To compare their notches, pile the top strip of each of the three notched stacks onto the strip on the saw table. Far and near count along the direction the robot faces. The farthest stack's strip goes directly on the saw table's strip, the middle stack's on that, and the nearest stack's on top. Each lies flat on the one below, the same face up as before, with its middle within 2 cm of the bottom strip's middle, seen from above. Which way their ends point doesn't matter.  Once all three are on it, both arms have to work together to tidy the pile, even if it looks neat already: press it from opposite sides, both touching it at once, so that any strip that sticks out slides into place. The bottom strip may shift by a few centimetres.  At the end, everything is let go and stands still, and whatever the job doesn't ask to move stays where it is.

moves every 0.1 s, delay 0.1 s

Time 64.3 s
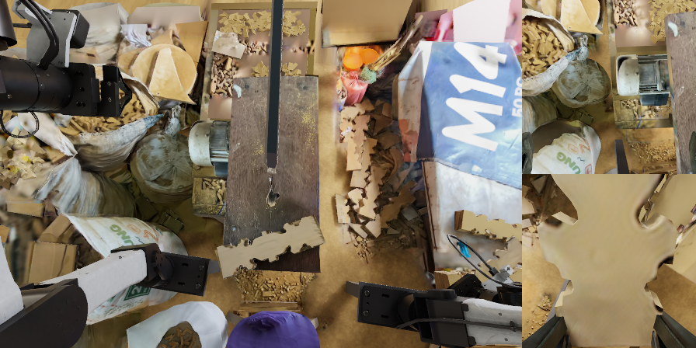C574 R614726234506600501560498420052 L428606319504589545600501491098

R487471526501473503490
R483471525501473504490
R483471525501473504490
R486480518501481503490
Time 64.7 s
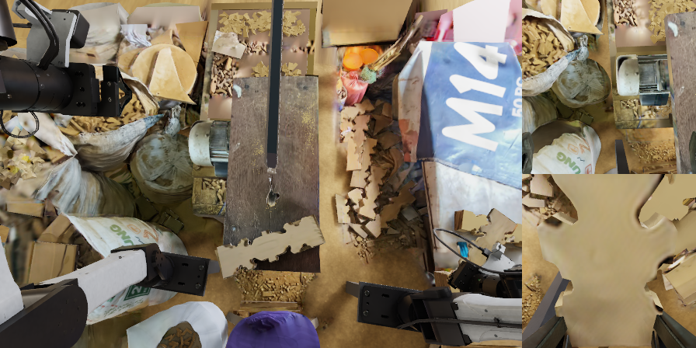C574 R612716244505600502582498443052 L428606319504589545600501491098

R488488509501489504490
R489496502501496504490
R493497502501499503490
R497496503
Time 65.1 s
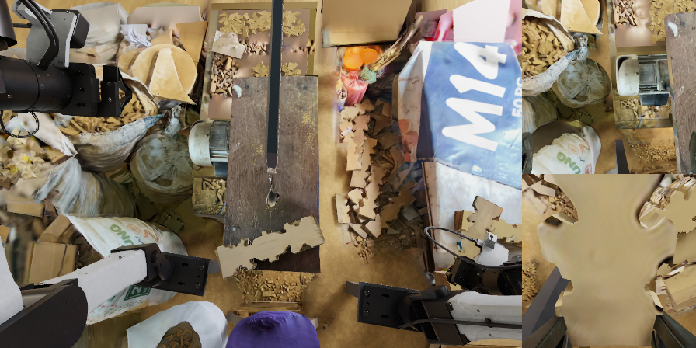C574 R609714245502600502587499451052 L428606319504589545600501491098

R498496503
R500496503
R501497503
R500499503
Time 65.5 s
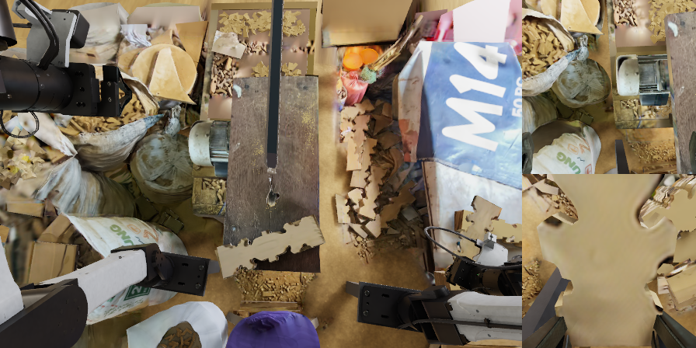C574 R609713246501600502587500451052 L428606319504589545600501491098

hold
hold
hold
hold
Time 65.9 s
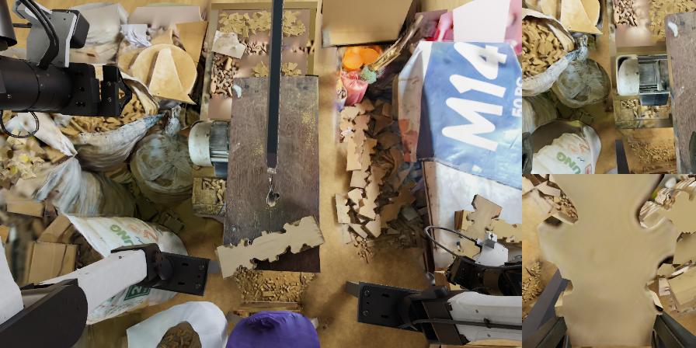C574 R609713246501600503587501451052 L428606319504589545600501491098

R496492507500492500490
R491483515500484500490
R485477520500476500490
R479476520500473501490
R474478516498473503490
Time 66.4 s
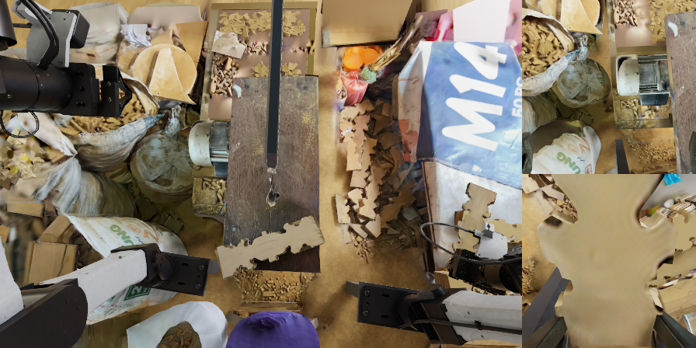C574 R608707252504600505594498465052 L428606319504589545600501491098

R471479515497473504490
R472478514497472504490
R473478514497472504490
R475477514497472503490
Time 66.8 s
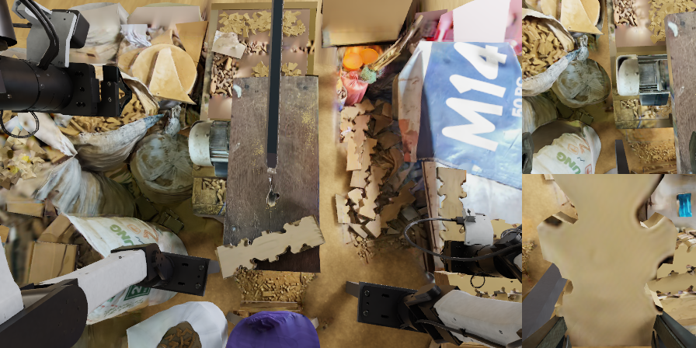C574 R600699259502600506600498497052 L428606319504589545600501491098

R477476517498472502490
R478474517498473502490
R478474516498473502490
R477474514498473502490
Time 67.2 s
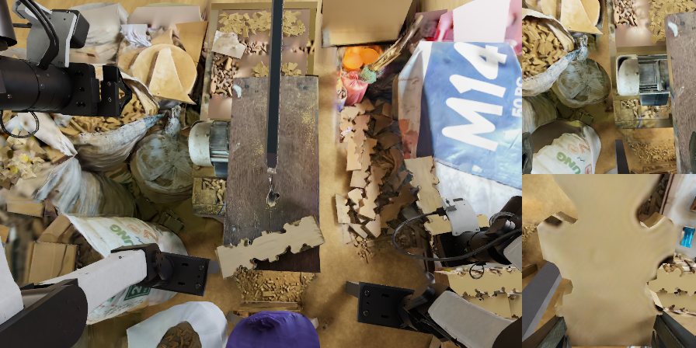C574 R593691265500600506597499525052 L428606319504589545600501491098

R476474513498472502490
R475474511497472502490 L507505491498505500460
R475473511497472501490 L514510481496510501460
R474473509498472501490 L521516470493515501460
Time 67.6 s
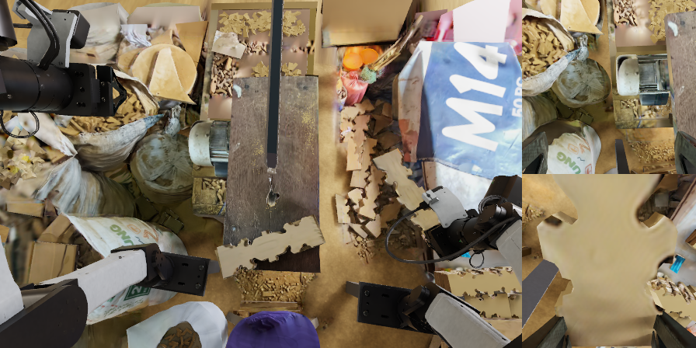C574 R586685270498600505587499549052 L428607319504589545599501489069

R474473508498473501490 L525517463492518501460
R473473506498473501490 L526518461491520502460
R472474506498473501490 L525520460491520502478
R472474505498472500490 L524523460490520502493
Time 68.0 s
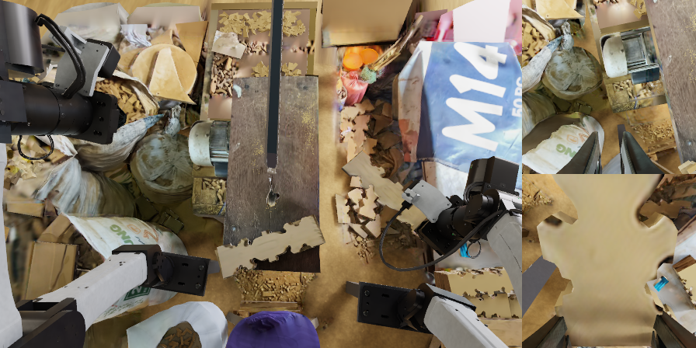C574 R577677273497600504570499572052 L436612309509592537596501473012

R472474503498472500490 L523524460490520503500
R471475502498472500490 L522525461490520503500
R471476501499473500490 L521525461491520504500
R470479498499473500490 L517526462491518505500
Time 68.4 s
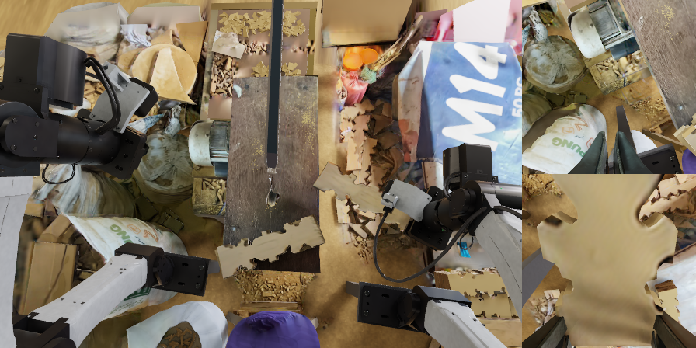C574 R566669275496600502542500591052 L445620297514596525587500450007

R469481496499473500490 L516527462492518506500
R465483493499473500490 L513528464492517506500
R462484492499473500490 L512529465492516507500
R459487492499477500490 L508526470494513506500
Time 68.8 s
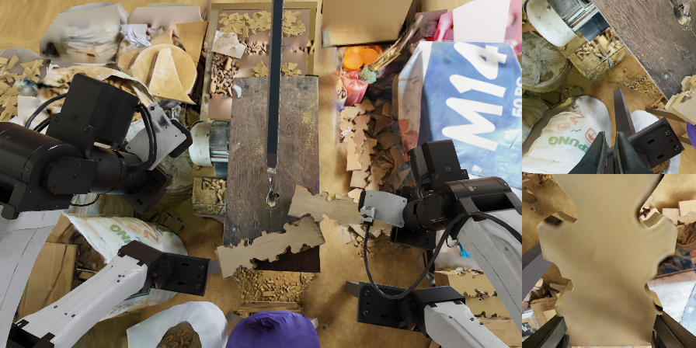C574 R556665273496600501518500598052 L451628287514598516575500434007

R458488493499480500490 L507524474495511506500
R458490494500484500490 L505521478496509505500
R458493496499487500490 L506522480497509505500
R457495497499489500490 L506523480497509505500
